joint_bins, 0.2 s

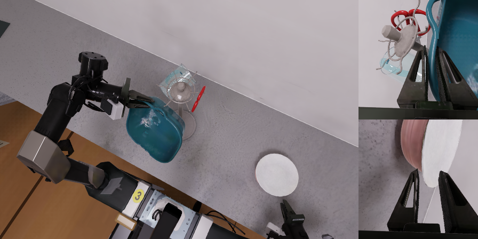R joints -47 93 -21 -10 58 -150, 254 -384 112, 72 43 -54, 47 26 84, 21. L joints 4 88 -100 54 -64 90, 297 199 405, 34 -88 -32, -74 -4 -67, 8. Camera 128 7 990, 27 14 -95, 46 -89 0

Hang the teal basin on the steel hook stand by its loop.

128 128 128 128 128 128 65 127 128 128 127 129 126 0
